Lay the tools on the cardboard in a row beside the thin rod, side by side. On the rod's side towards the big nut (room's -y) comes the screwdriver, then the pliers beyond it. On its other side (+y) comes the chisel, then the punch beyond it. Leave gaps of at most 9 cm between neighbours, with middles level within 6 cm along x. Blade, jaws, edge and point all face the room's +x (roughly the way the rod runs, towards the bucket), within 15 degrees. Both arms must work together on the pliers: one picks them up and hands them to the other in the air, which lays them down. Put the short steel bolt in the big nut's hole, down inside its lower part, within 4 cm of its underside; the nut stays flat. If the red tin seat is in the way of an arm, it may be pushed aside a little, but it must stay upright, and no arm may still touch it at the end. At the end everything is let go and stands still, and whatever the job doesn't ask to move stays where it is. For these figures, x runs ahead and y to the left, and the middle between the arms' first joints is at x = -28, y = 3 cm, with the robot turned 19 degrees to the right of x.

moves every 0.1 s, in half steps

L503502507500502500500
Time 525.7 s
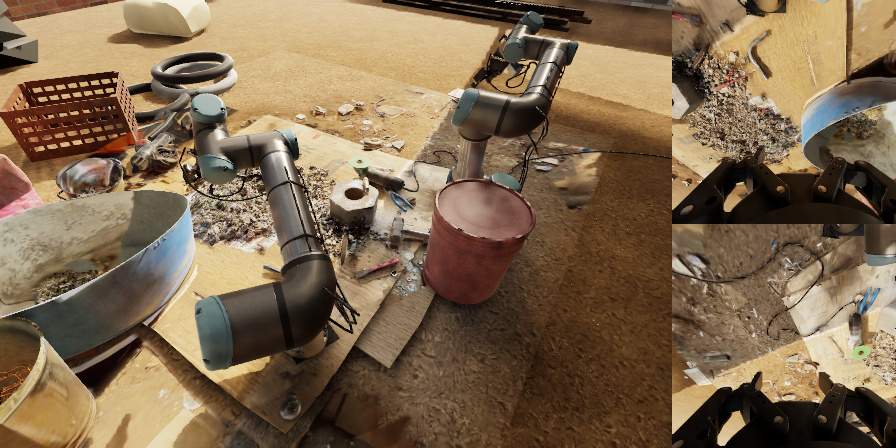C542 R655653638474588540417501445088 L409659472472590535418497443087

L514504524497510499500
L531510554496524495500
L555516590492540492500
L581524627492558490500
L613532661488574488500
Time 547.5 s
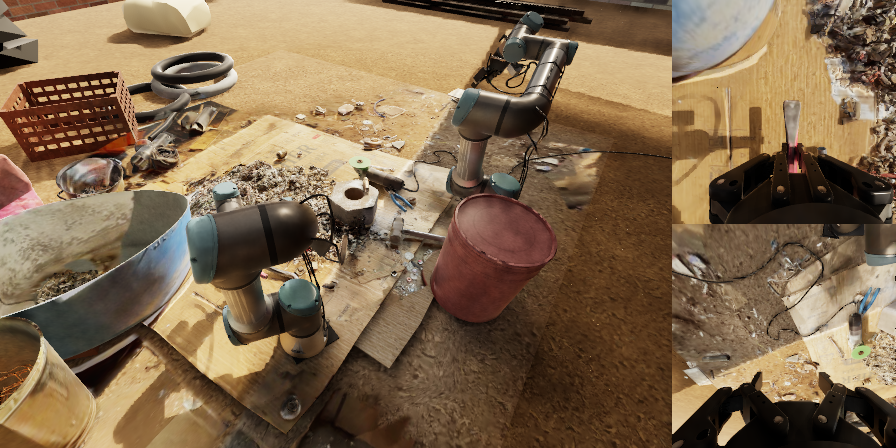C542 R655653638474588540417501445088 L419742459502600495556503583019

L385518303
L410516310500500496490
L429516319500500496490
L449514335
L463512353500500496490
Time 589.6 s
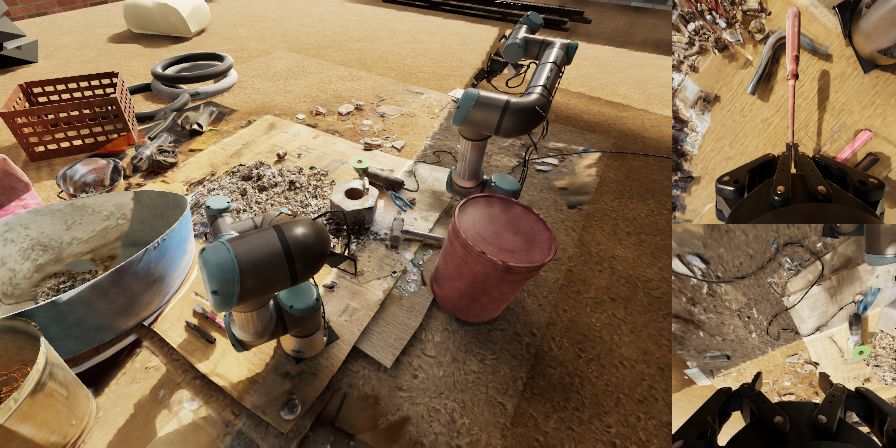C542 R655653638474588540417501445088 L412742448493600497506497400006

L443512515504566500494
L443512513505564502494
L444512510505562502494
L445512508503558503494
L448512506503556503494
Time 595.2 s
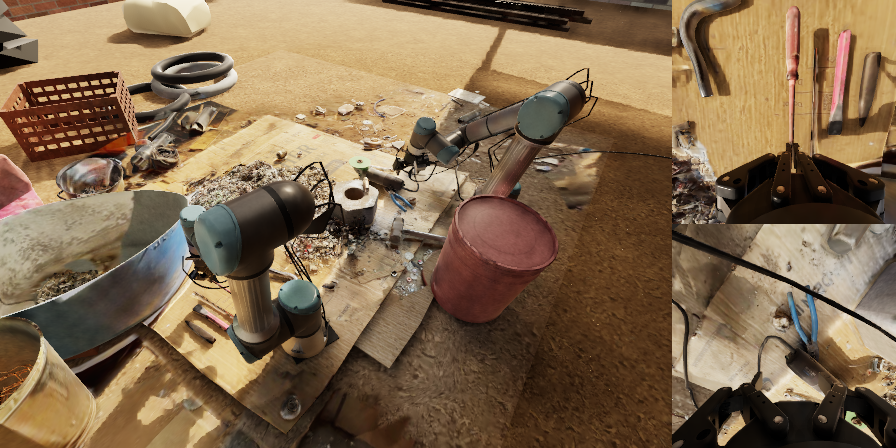C542 R581732589495593536401501484088 L393747451490599507444500417006

L500536500
L502544499
L502546499
L502542499
L500536500
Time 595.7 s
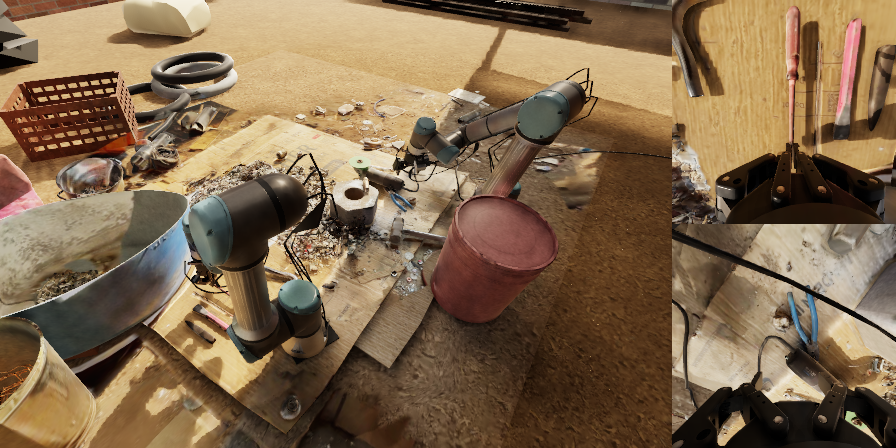C542 R581732589495593535401501484088 L394753451490599507444500417006

L501532502
L501524502
L500520500
L500514500500500500514
L500508500500500500510
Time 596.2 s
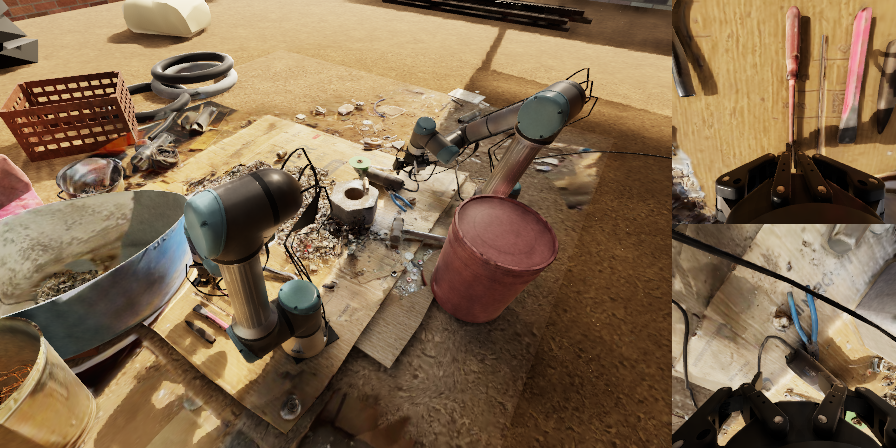C542 R581732589495593535401501484088 L394756451490599507444500417006

L500504500500500500510
L500502500500500500510
L500490500
L500478500
L502466499
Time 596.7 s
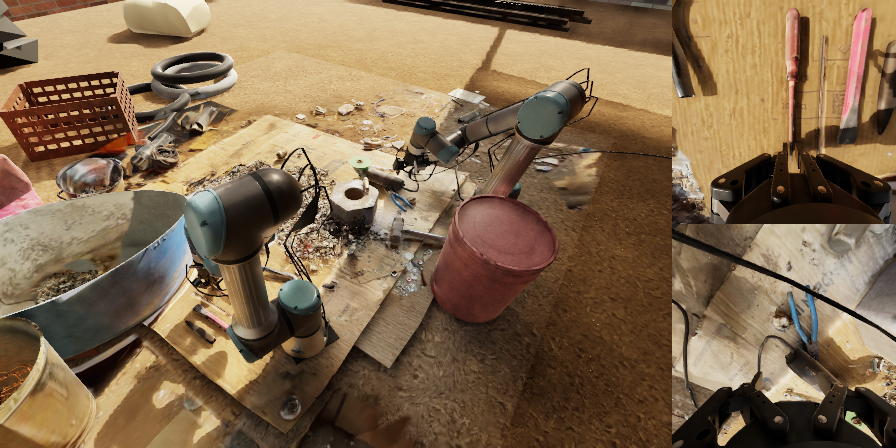C542 R581732589495593536401501484088 L394756450490599507444500417016

L501462502
L499462503500518500515
L499464503500534500515
L499466503500550500515
L499466503500560500514
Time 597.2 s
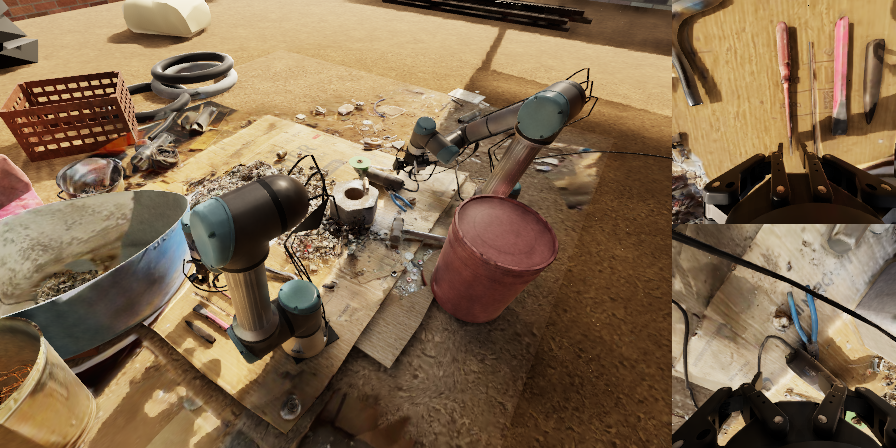C542 R581732589495593536401501484088 L394751451491599507434500424030

L498474501498594505500
L500480500493626509500
L500488500490656513500
L500492500487676516500
L499494503487686516500
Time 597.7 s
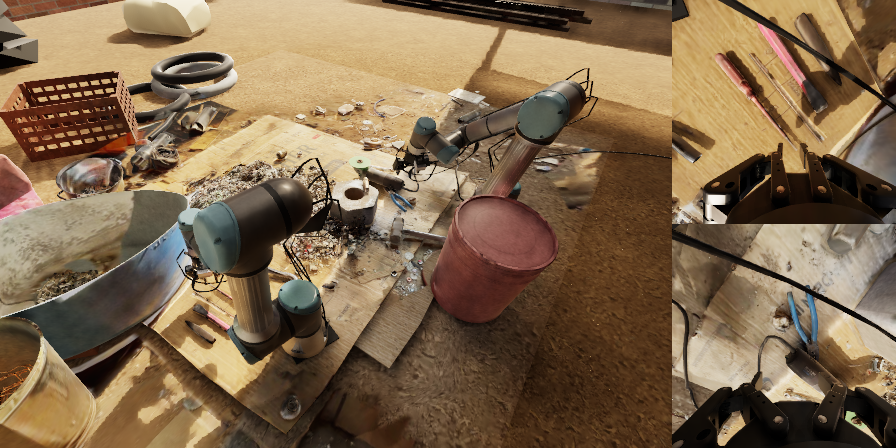C542 R581732589495593536401501484088 L394748450492599509402494479030

L499496503486694519500
L499496503488654514500
L499496503491614510500
L499496503494574507500
L499496503498540505500
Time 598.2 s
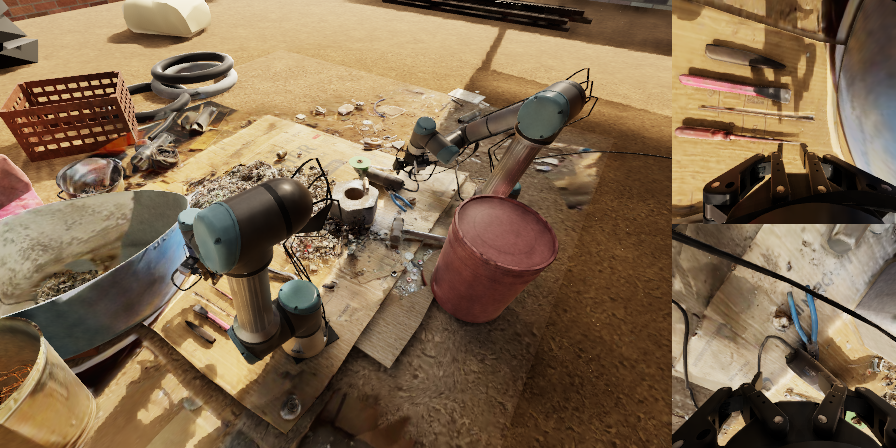C542 R581732589495593536401501484088 L394748450493599509412489546030

L499496503499520503500
L499496503501510502500
hold
hold
hold
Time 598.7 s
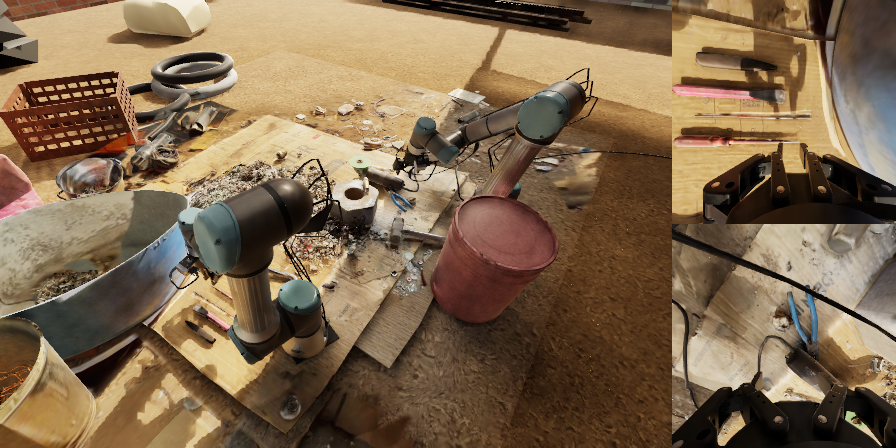C542 R581732589495593536401501484088 L394748451492599509416488553030

hold
hold
hold
L501502497
L507500495497506499500
L516496491497518499500
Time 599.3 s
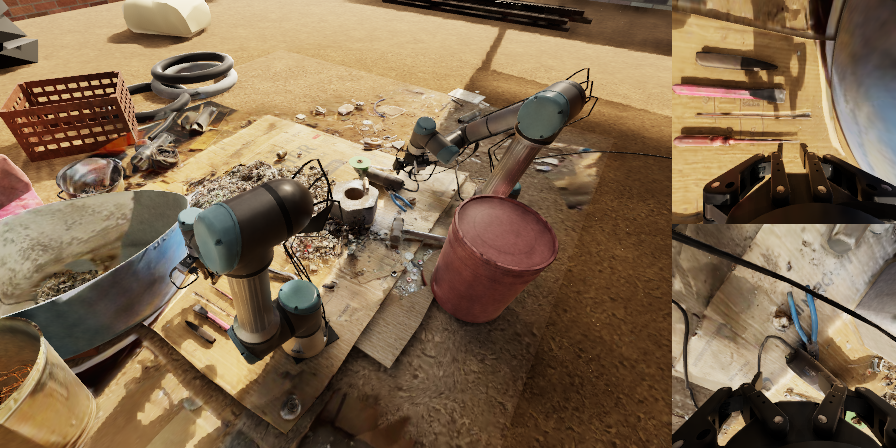C542 R581732589495593536401501484088 L394747451492599510416488553030

L527494487496530500500
L538490482494546500500
L549488477492558501500
L558488472492570501500
L564488467491580499500
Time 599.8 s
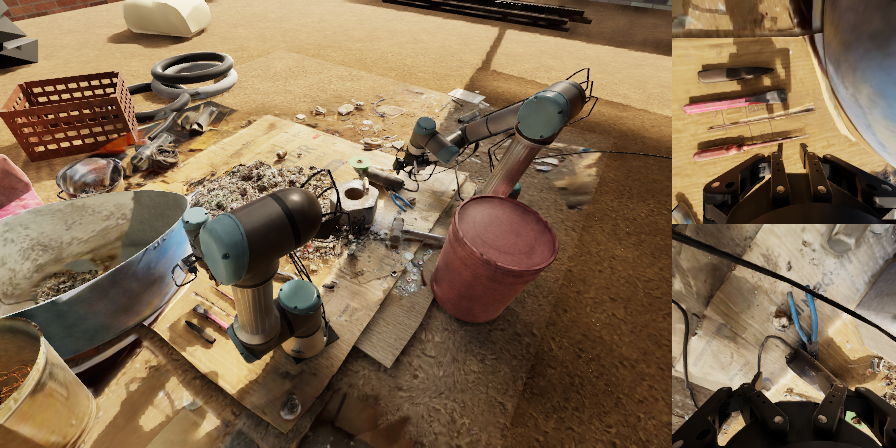C542 R581732589495593536401501484088 L400746448494600508431490571030

L570488460489588500500
L575490456489594500500
L578492452489600500500
L576496449490602498500
L575498447490604498500
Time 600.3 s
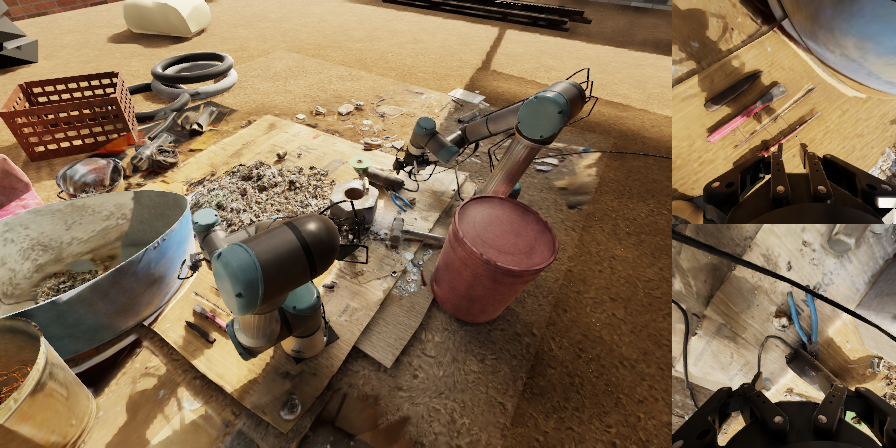C542 R581732589495593536401501484088 L411744442498600505472495596030

L573502446490604498500
L570504445492602497500
L566508446492598497500
L561510449494592496500
L554512452494586496500
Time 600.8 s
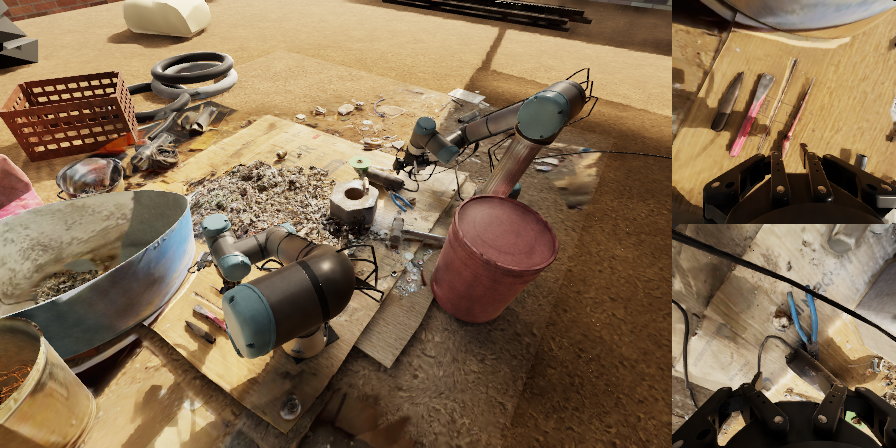C542 R581732589495593536401501484088 L421745434501600501523499597030

L547512457494576496500
L538512462494566496500
L531510470497554497500
L523508477497538497500
L514506486499526498500
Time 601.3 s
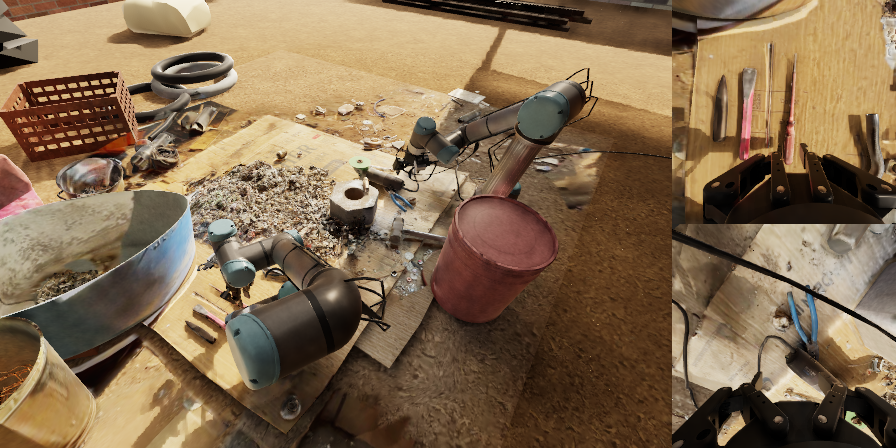C542 R581732589495593536401501484088 L426746428502600499552500585030

L509504490499514498500
L504502494499508498500
hold
hold
hold
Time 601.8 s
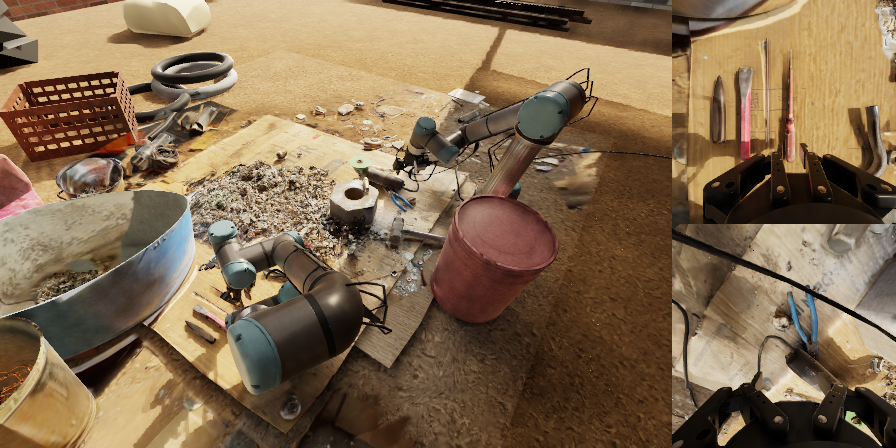C542 R581732589495593536401501484088 L427747428503600498556500583030

hold
hold
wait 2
L499508503
L499514503
L499520503
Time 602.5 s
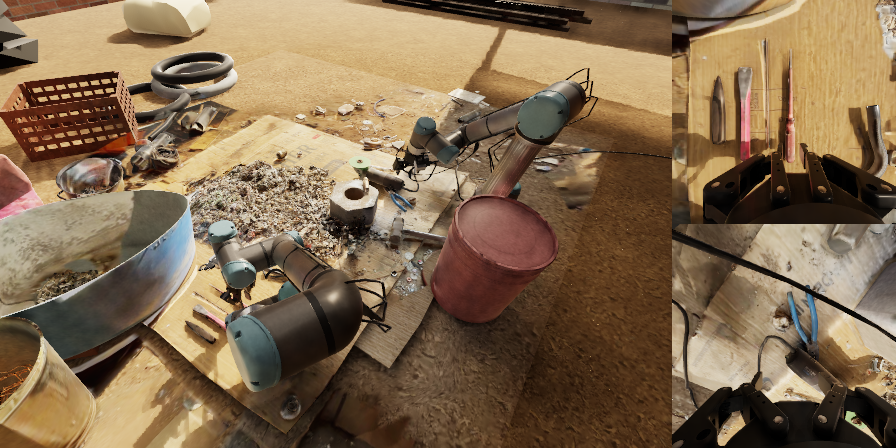C542 R581732589495593536401501484088 L427747428503600498557500582030

L500526500
L502526499
L502526499
L502524499
L502522499
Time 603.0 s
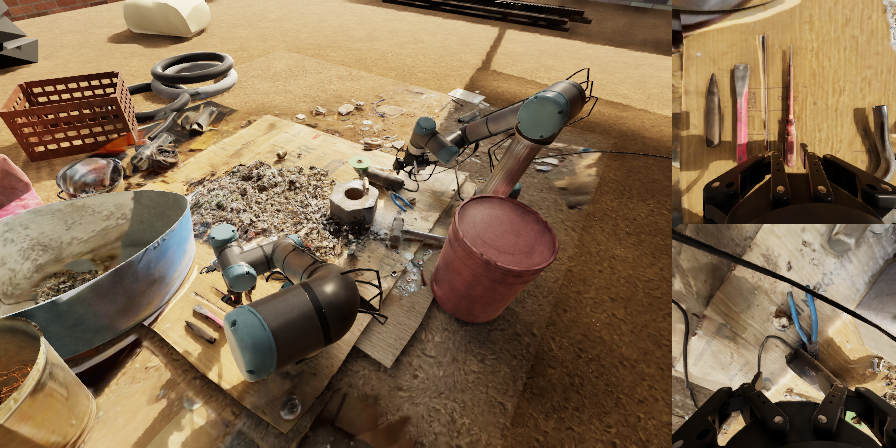C542 R581732589495593536401501484088 L427751428503600498557500582030

L500520500
L500518500
L500516500
L500514500
L501512497
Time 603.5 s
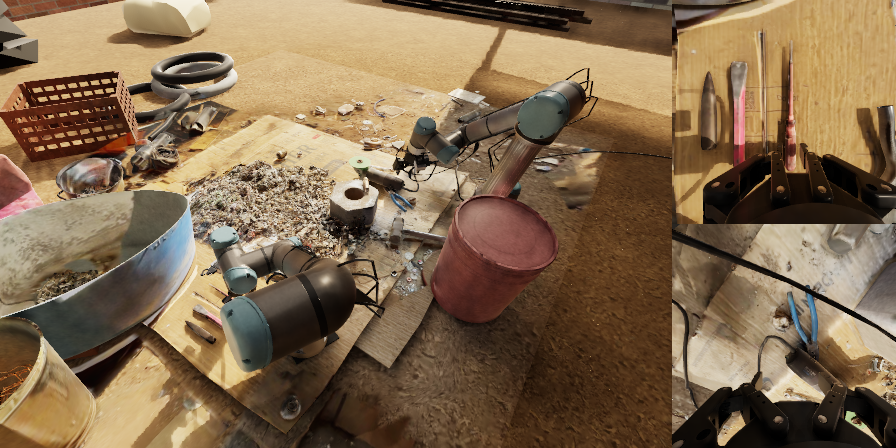C542 R581732589495593536401501484088 L427753428503600498557500582030

L501512497
L501512497
L501510497
L500510500
L500510500
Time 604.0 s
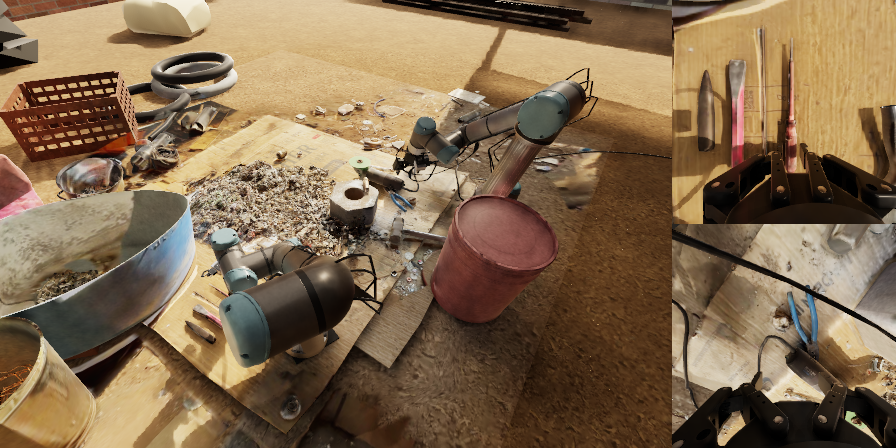C542 R581732589495593536401501484088 L427754428503600498557500582030

L500510500
L500510500
L501510497
L501510497
L501510497
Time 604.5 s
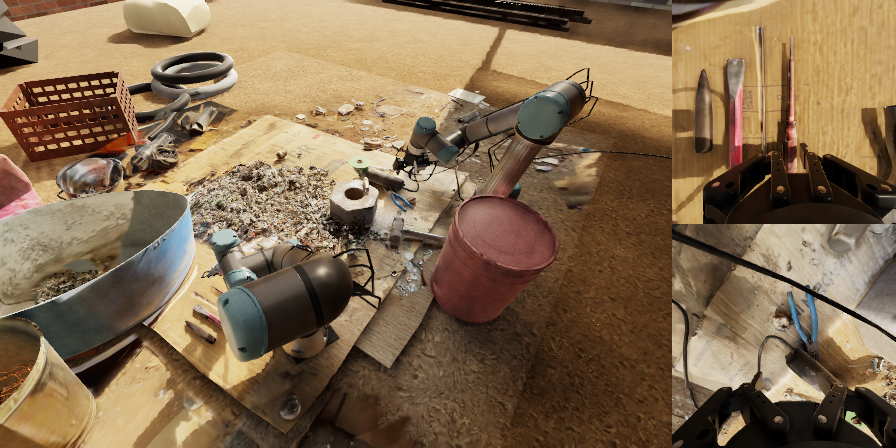C542 R581732589495593536401501484088 L427756428503600498557500582030

L501508497
L500506500
L500504500
hold
hold
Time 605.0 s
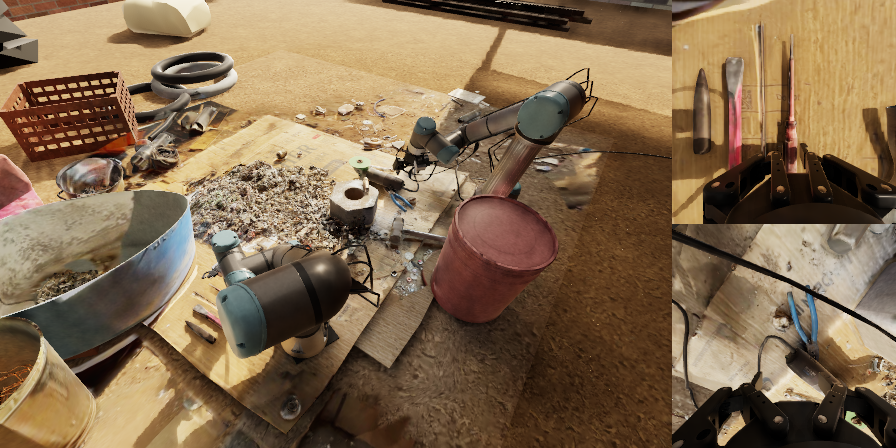C542 R581732589495593536401501484088 L427756428503600498557500582030

hold
hold
hold
L500500500500500500469
L500500500500500500469
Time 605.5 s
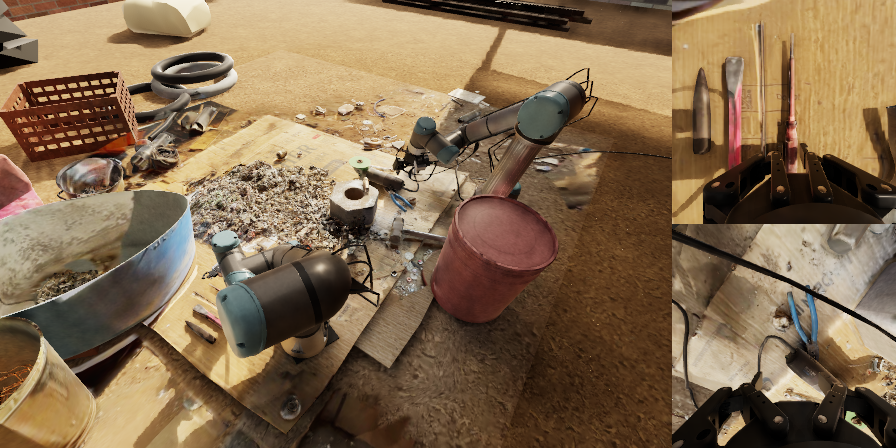C542 R581732589495593536401501484088 L427757428503600498557500582030

L500500500500500500469
hold
L500488500500500500480
L500476500500500500480
L500464500500500500480
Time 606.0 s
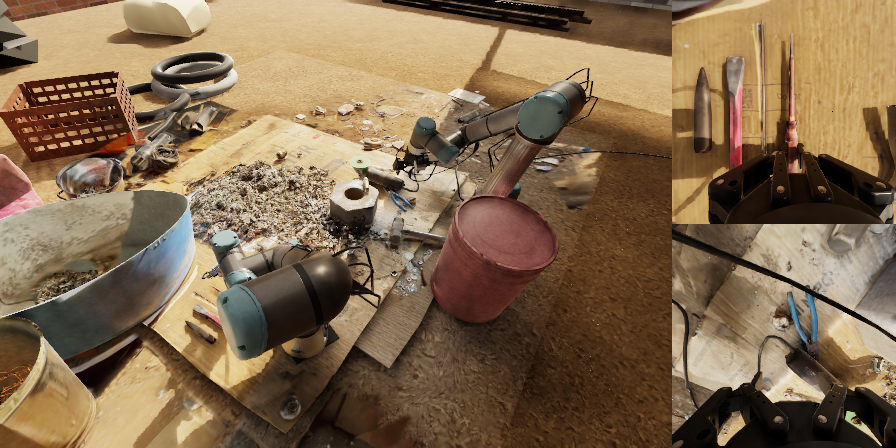C542 R581732589495593536401501484088 L427756427504600498557500582020

L499462503
L498458501
L500456500
L500458500
L500468500
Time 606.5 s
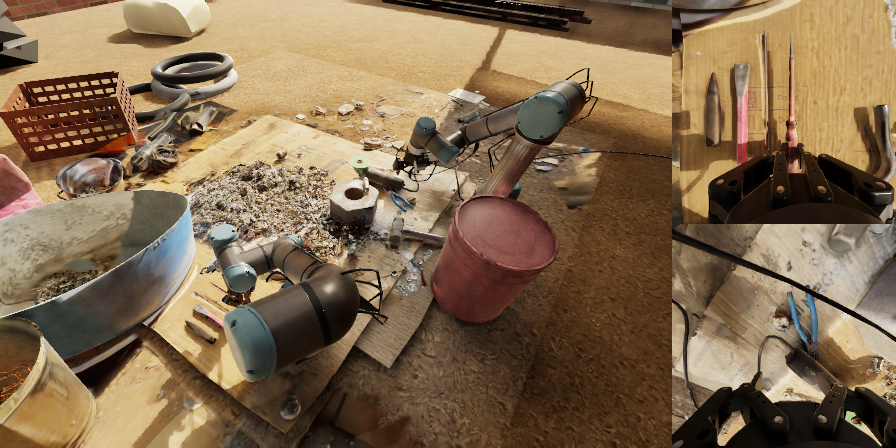C542 R581732589495593536401501484088 L427750427504600498557500582020

L499478503
L499488503
L499492503
L499496503
L499496503
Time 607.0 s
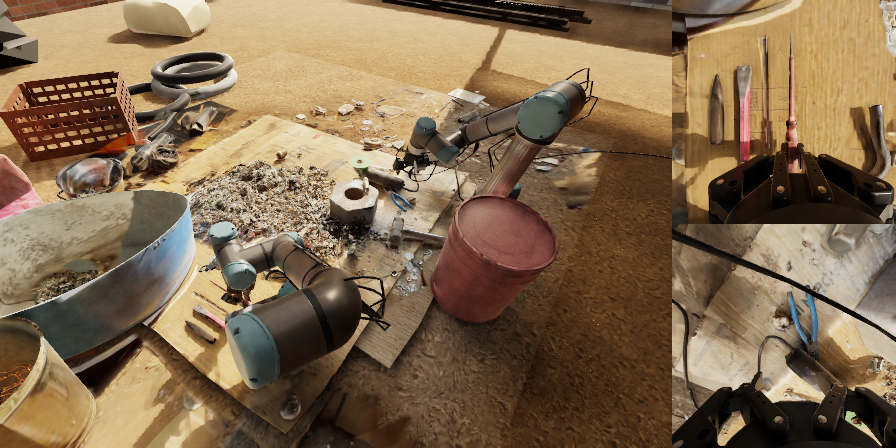C542 R581732589495593536401501484088 L427748428503600498557500582020

hold
L500494506
L501484523501498497490
L504468552504496494490
L509448589506492489490
L515426628508490482490
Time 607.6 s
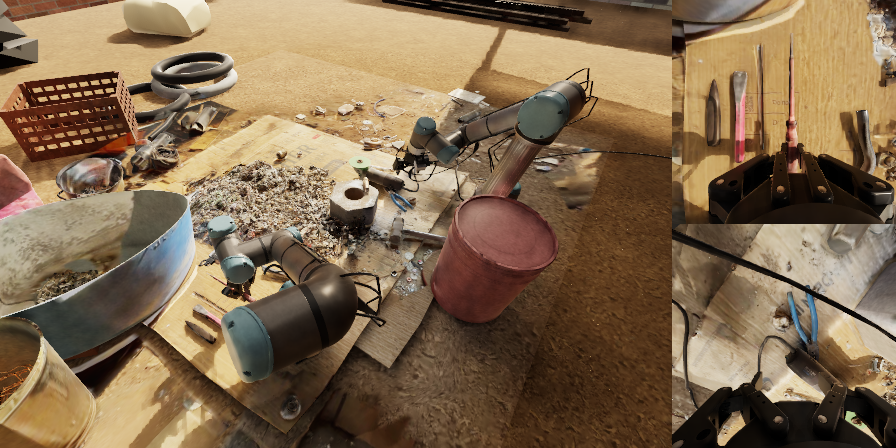C542 R581732589495593536401501484088 L427744433505600500555497583020

L523406668510486476490
L531390708509484470490
L542378745509482464490
L537404697507484471490
L548402723506484467490
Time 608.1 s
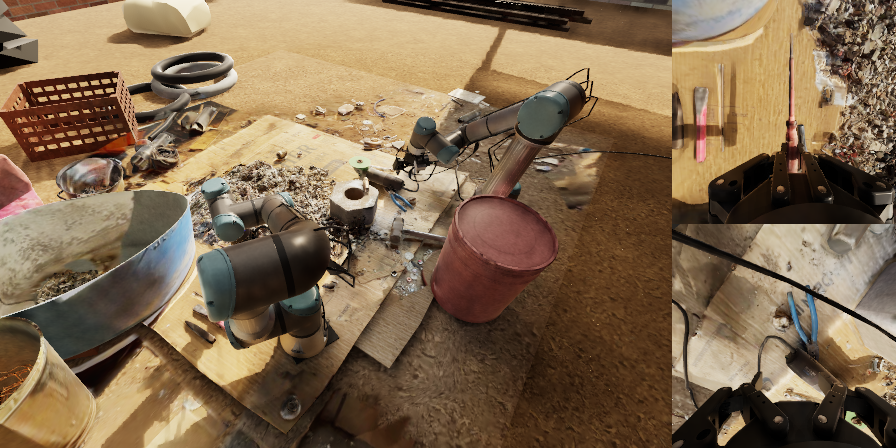C542 R581732589495593536401501484088 L432728463520598506547486587020

L562400747504482464490
L554422701503486471490
L573416736500484463490
L591414765498484460490
L578434717497486467490
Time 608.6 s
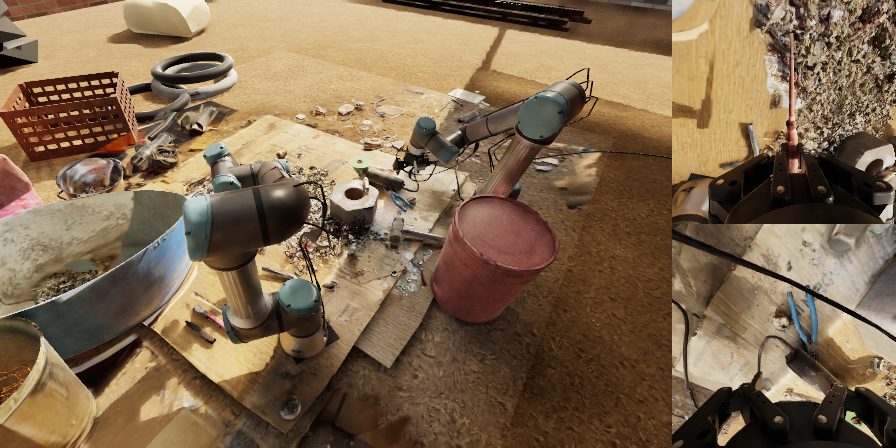C542 R581732589495593536401501484088 L441715497536593509536477590020

L602432750495486461490
L579454684494490470490
L604452719492488464490
L632454748487486458490
L612466705490488465490
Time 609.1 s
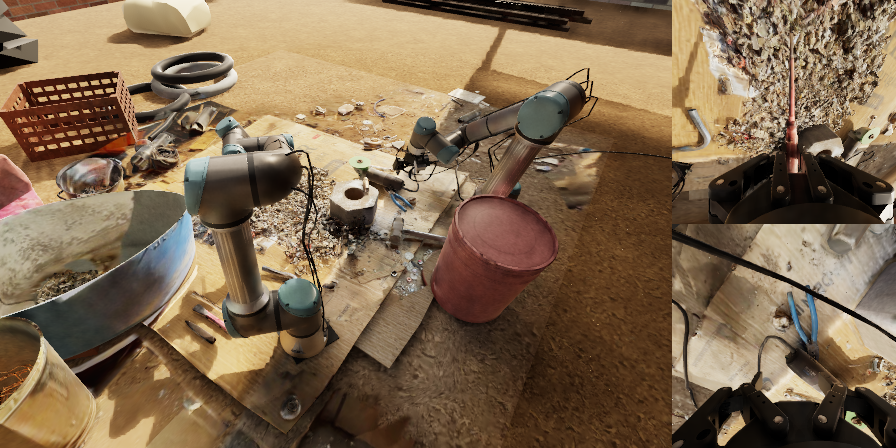C542 R581732589495593536401501484088 L455706531552585509526474593020

L639470728485488459490
L660480737482488456490
L632488687483492464490
L654494698479492461490
L671504697477494460490
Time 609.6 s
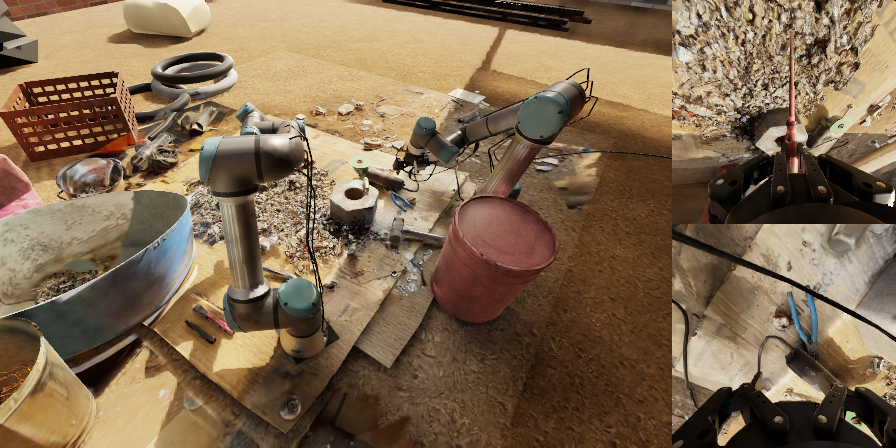C542 R581732589495593536401501484088 L476702563568573506515478596020

L638506655481494469490
L656514656477496466490
L664522648475496465490
L676530646472498464490
L678534636470498465490
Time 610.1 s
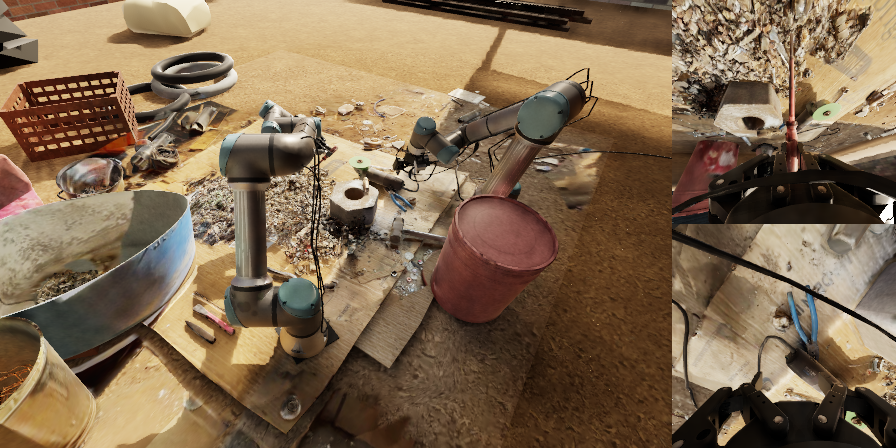C542 R581732589495593536401501484088 L500703587580560500510487599020

L669538618471500467490
L650538595473500472490
L623534572477500477490
L590528549482500484490
L556520531489500489490
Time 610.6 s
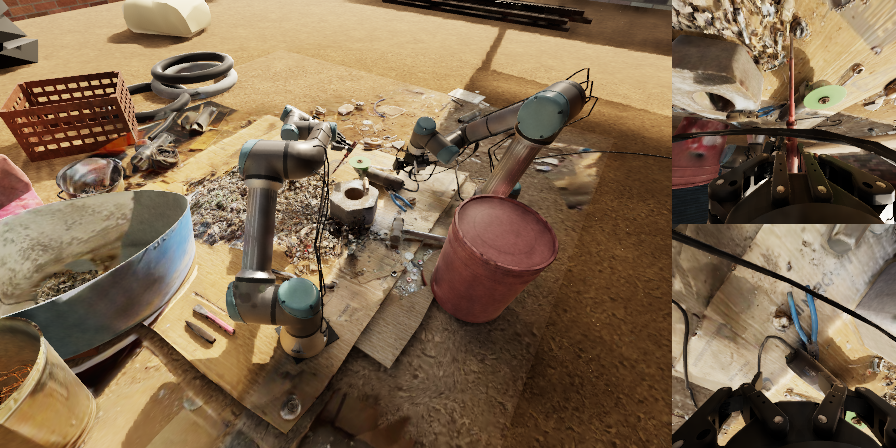C542 R581732589495593536401501484088 L521708601587548493509498600020

L533514517493500494490
L516510508
L508508503
L503508501
L500506500
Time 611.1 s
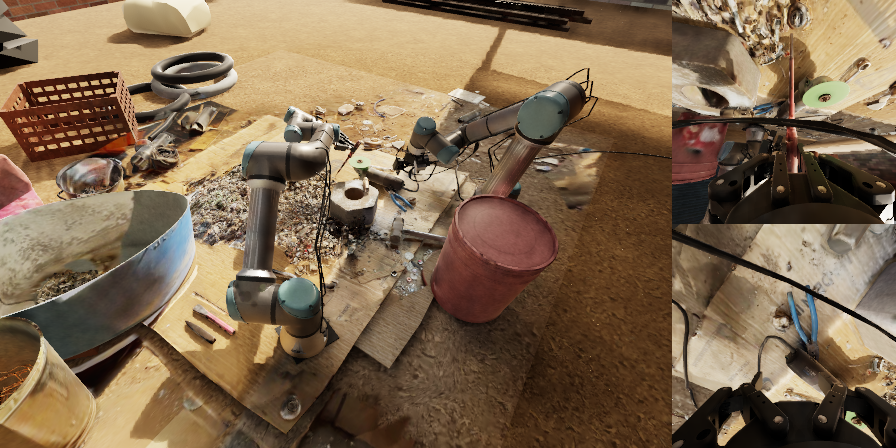C542 R581732589495593536401501484088 L524708603588546492509500600020

L500506500
L500504500
hold
hold
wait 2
L504504490
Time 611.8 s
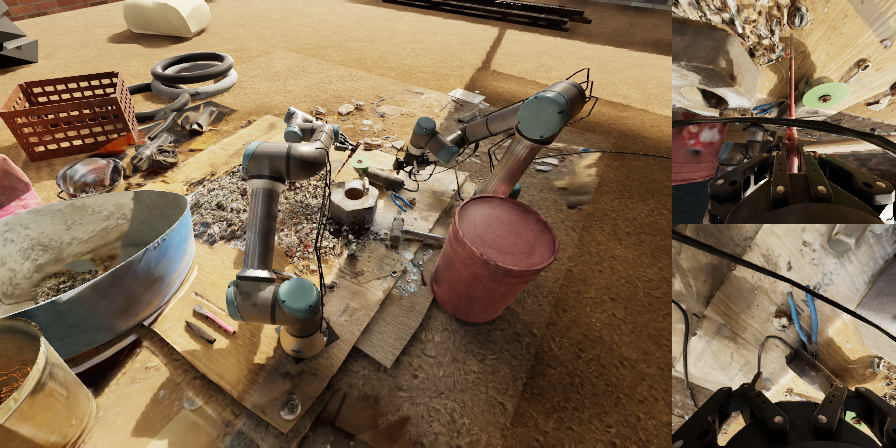C542 R581732589495593536401501484088 L524709603588546492509500600020

L509508479
L516510470
L518508464
L520508464
L518508466
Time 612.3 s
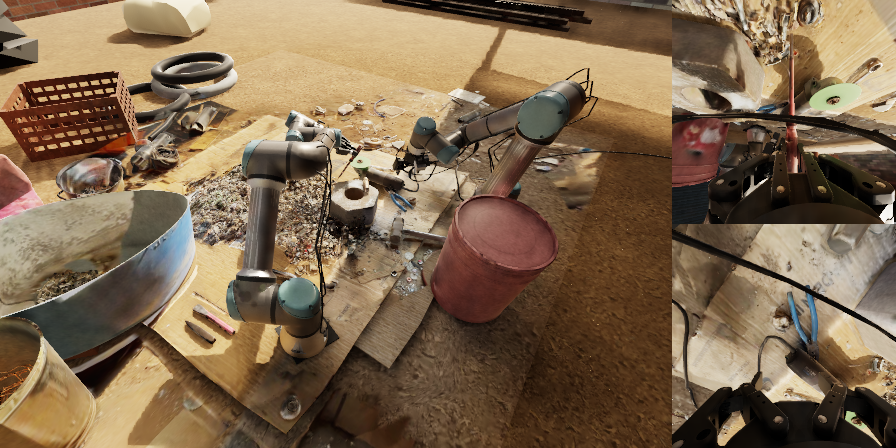C542 R581732589495593536401501484088 L526712598588546492508501600020

L517506467
L516506470
L513504475
L508506482
L502508488
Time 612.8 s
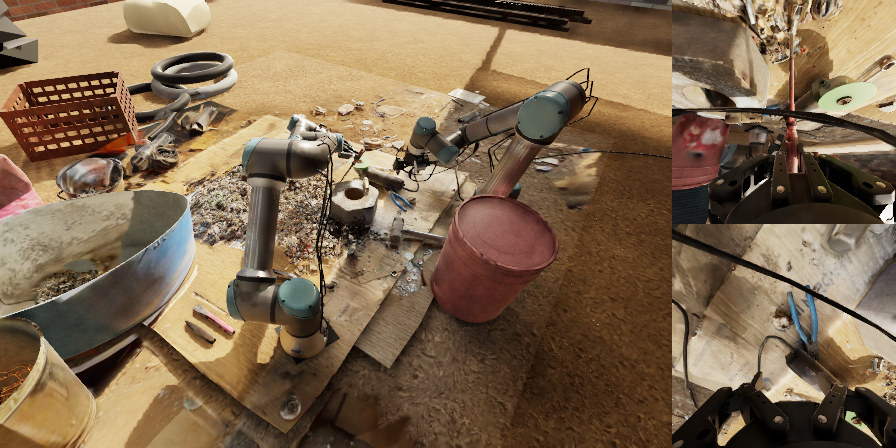C542 R581732589495593536401501484088 L529714594588546492509501600020

L496508495
L493510499
L491510499
L489510500
L489512500
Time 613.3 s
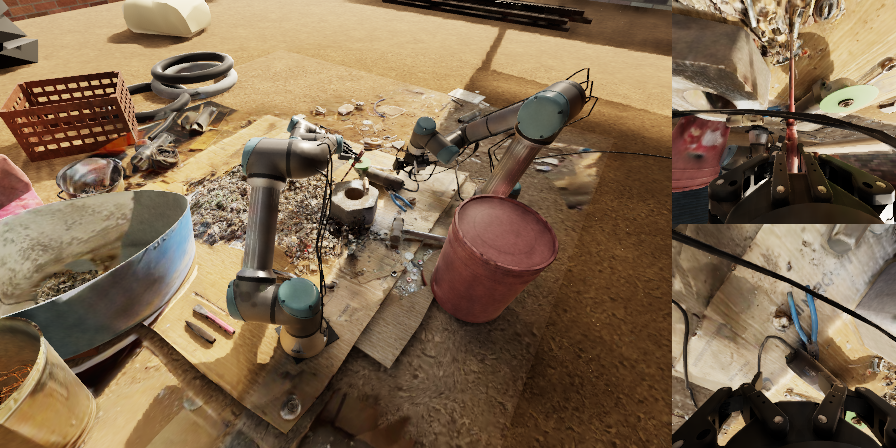C542 R581732589495593536401501484088 L528715594588546492509500600020

L492512501
L490514502
L490514502
L489516500
L487518501
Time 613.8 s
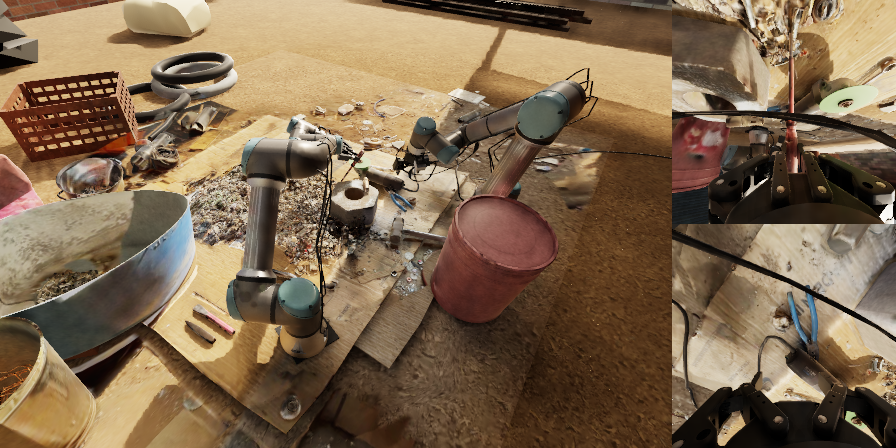C542 R581732589495593536401501484088 L528715594589546492509500600020

L487518501
L487520501
L487520501
L487522501
L486522502
L485524500
L485526500
L483526501
L483528501
L483526501
L485526500
L485526500
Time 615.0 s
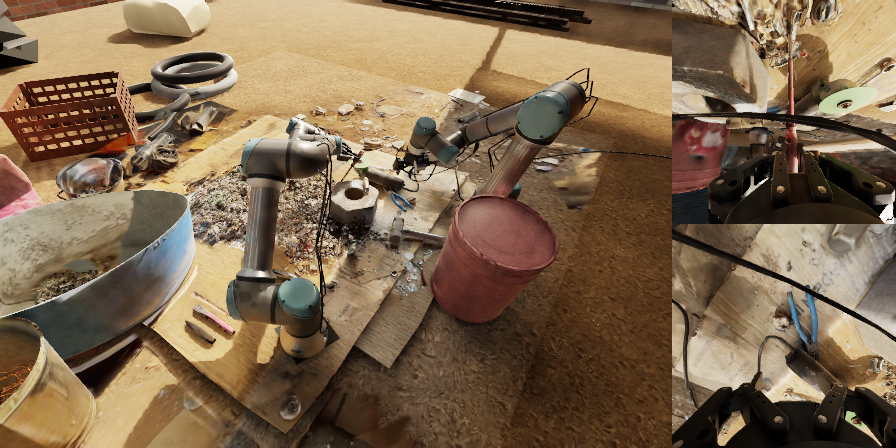C542 R581732589495593536401501484088 L527716594589545492509499600020

L485526500
L485526500
L485526500
L485526500
L486524502
L486524502
L486524502
L486524502
L486522502
L485522500
L487522499
L487522499
L487522501
L487522501
L487520501
L487520501
L487520501
L487518501
L487518501
L489518500
L489518500
L489518500
L489516500
L489516500
L489516500
L489516500
L489516500
L489516500
L489516500
L486524502498500505490
L483530505497500508490
L483532505497500508490
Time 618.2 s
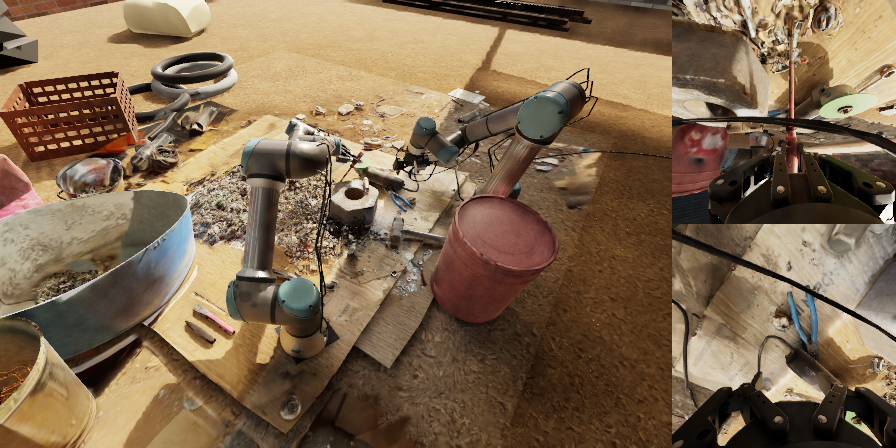C542 R581732589495593536401501484088 L526719594588547492509500600020

L488524507
L497508508
L499506509
L501504508
L506502508
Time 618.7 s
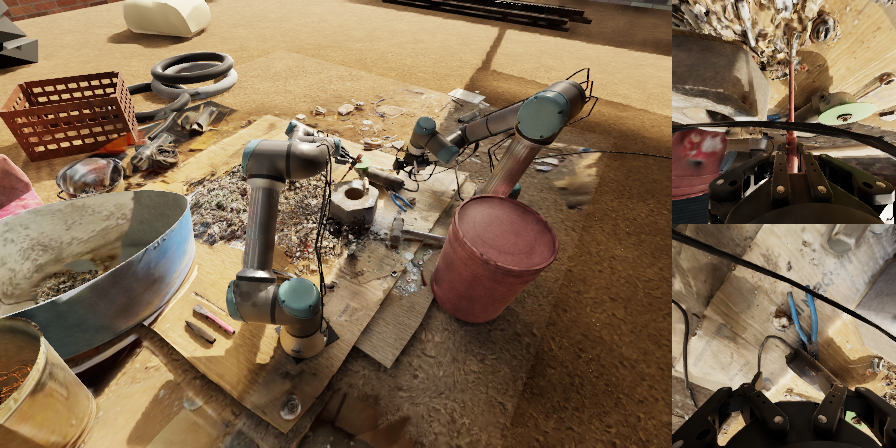C542 R581732589495593536401501484088 L525721595587548492509501600020

L508500508
L508500508
L509498507
L508498510
L509498511
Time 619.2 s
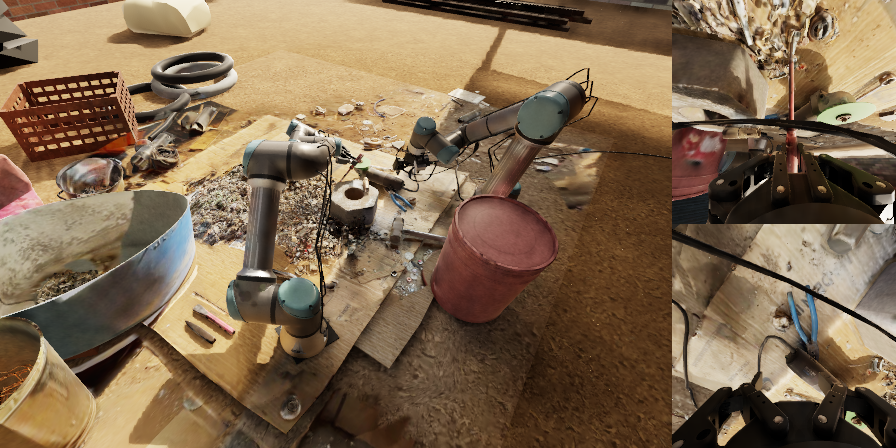C542 R581732589495593536401501484088 L526721596587548492509501600020

L507498512
L507498512
L507498512
L506498510
L506498510
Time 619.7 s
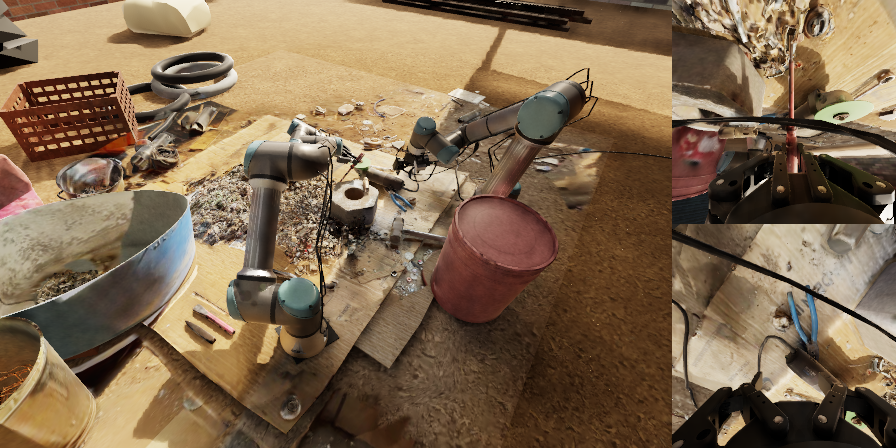C542 R581732589495593536401501484088 L527721598587548492509501600020

L505498511
L504498509
L504500509
L504500509
L506500508
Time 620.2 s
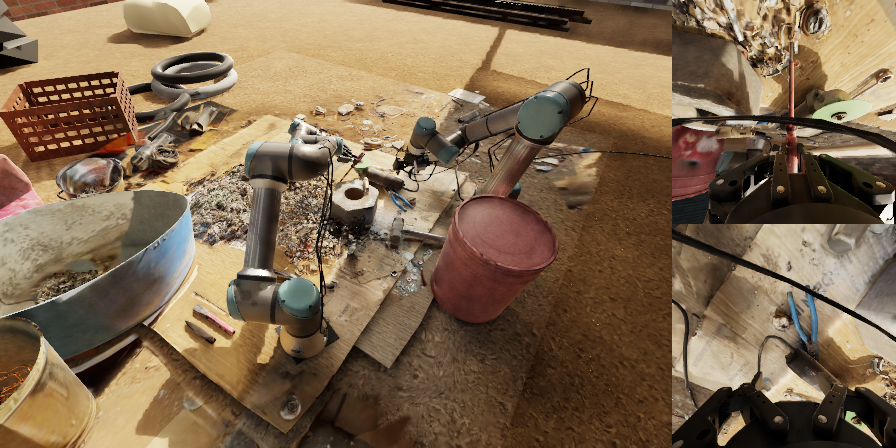C542 R581732589495593536401501484088 L528721599587548492509501600020

L506498508
L505498507
L504498505
L504498505
L506498504
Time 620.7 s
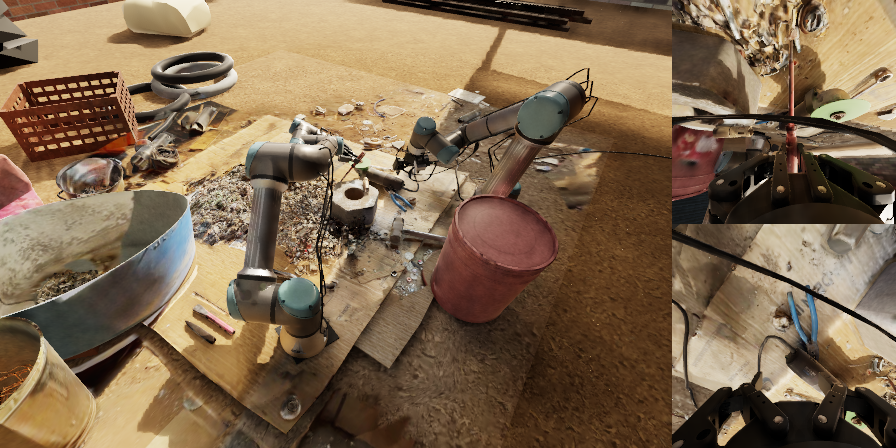C542 R581732589495593536401501484088 L528721600587548492509501600020

L507498506
L507498506
L506500504
L503500503
hold
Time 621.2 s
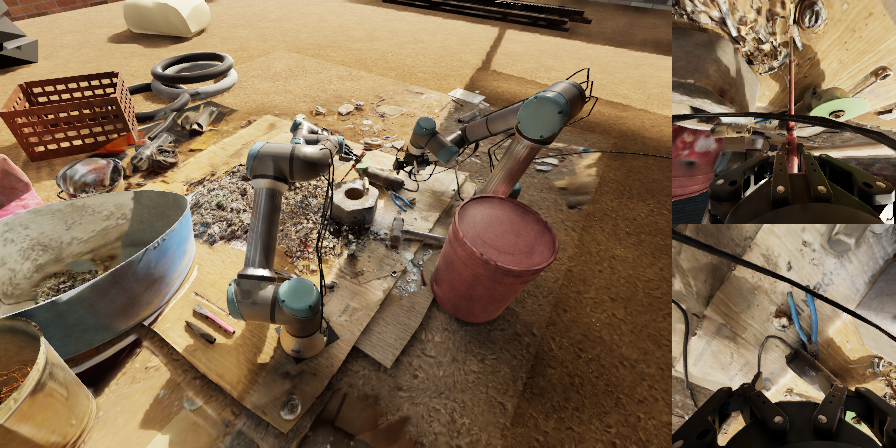C542 R581732589495593536401501484088 L529721600587548492509501600020

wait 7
L506490498
L514480496
L520470496
L522462495
L517458495
L512456497
L507452497
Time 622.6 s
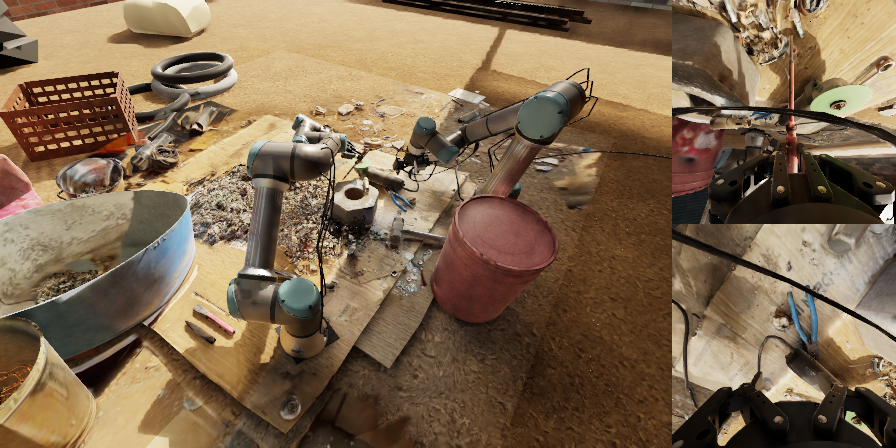C542 R581732589495593536401501484088 L532717600587548492509501600020

L504450498
L502452499
L502464499
L500474500
L500482500
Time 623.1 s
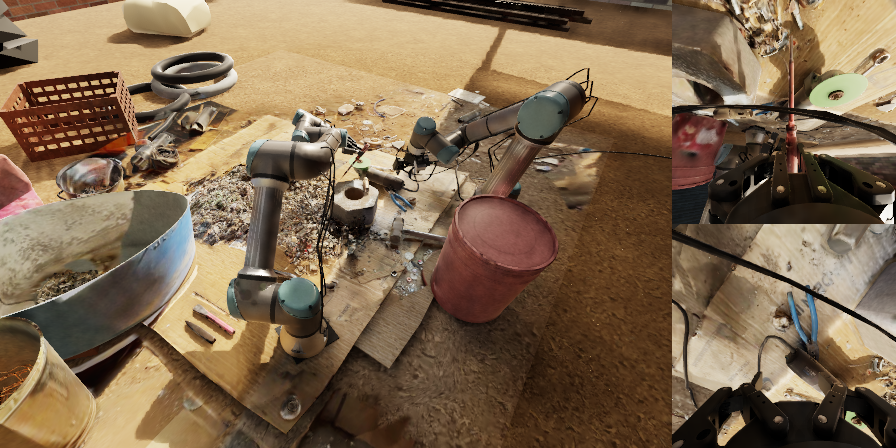C542 R581732589495593536401501484088 L532712600587548492509501600020

L500488500
L500492500
L500492500
L500494500
L500496500
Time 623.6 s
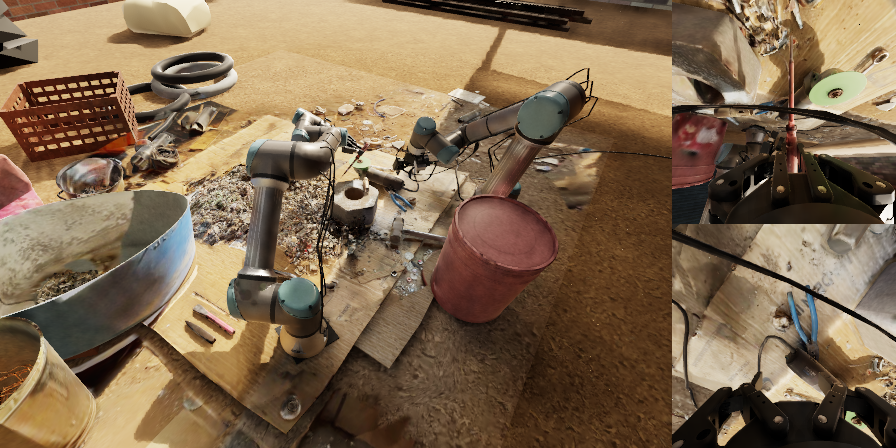C542 R581732589495593536401501484088 L532711600587548492509501600020

hold
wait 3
L494500496
L474496489504498505490
L445490477508498510490
L405484459515498515490
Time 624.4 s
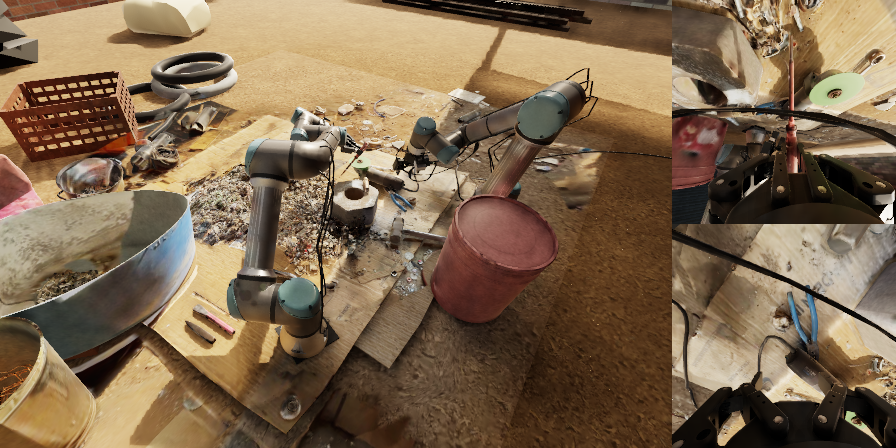C542 R581732589495593536401501484088 L530710599587550493509500600020

L365478437522498521490
L327474412527498528490
L294472380532500534490
L267476346535502542490
L313484370527502534490
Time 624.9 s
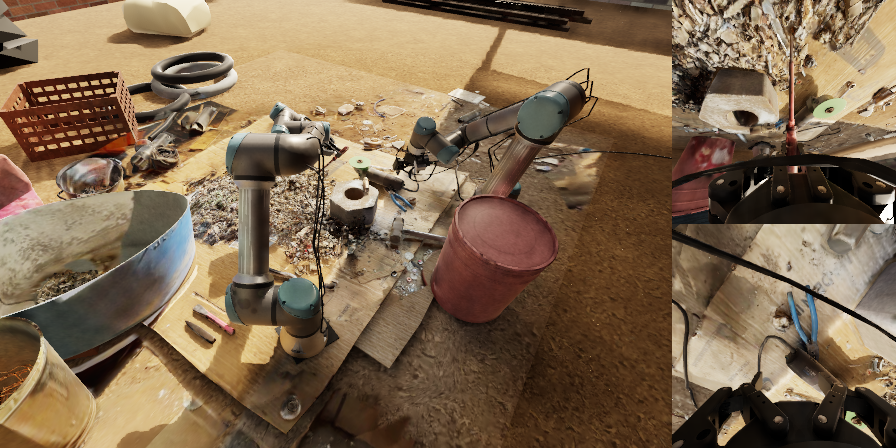C542 R581732589495593536401501484088 L504705585578562501509487599020

L300490338529504538490
L291500306528506542490
L332502336521504535490
L313512296521508541490
L364512345515506531490
